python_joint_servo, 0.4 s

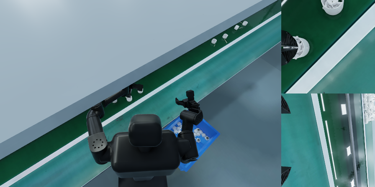R joints -2 -8 -16 -134 35 70 65, 479 -343 148, 80 20 -57, 27 -96 4, 94. L joints -77 19 -88 -69 -8 36 -79, 558 94 51, 0 -1 -100, -97 23 0, 2. Camera -186 39 1308, 52 -3 -85, -5 -100 1
right.servo_j([-0.042, -0.148, -0.272, -2.345, 0.613, 1.221, 1.127])
right.gripper.move(0.094)
left.servo_j([-1.346, 0.336, -1.530, -1.196, -0.144, 0.625, -1.377])
left.gripper.move(0.002)

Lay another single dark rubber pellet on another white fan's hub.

left.servo_j([-1.336, 0.324, -1.534, -1.178, -0.147, 0.617, -1.366])
left.gripper.move(0.000)
